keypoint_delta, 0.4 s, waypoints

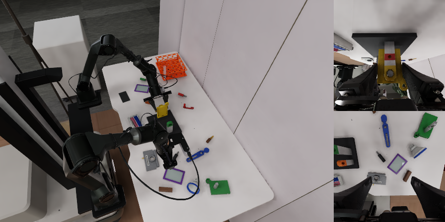R 3 809 395, 16 98 6, 35 0 -94, 99. L -31 878 723, 30 65 -69, 92 0 39, 60. Camera 959, 0 78 63, 100 0 0

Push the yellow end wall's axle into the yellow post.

R500500500 L500500501509500504487500496
